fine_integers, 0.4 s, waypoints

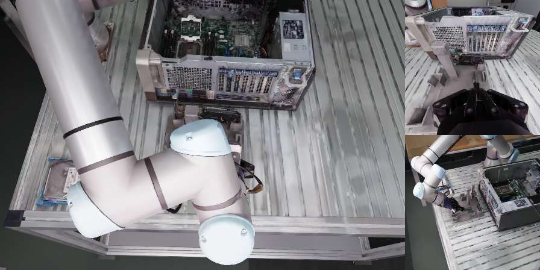R 408 430 57, -71 4 -71, 6 100 0, 1. Camera 682 388 700, -46 -1 -89, -3 100 0
40818,43048,5704,-688,-23546,-271,127

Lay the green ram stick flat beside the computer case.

41408,42945,7477,-190,-23273,-1264,0
